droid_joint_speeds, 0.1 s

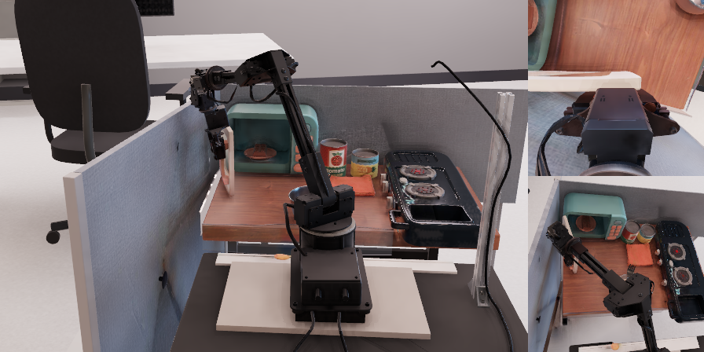R joints 36 35 -24 -12 82 113, 355 217 109, 5 -21 -98, -97 -24 0, 44. Camera -999 53 566, 93 4 -36, 5 -100 0

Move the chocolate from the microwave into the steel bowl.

[0.00, -0.01, 0.01, 0.00, 0.00, 0.00, 0.15]
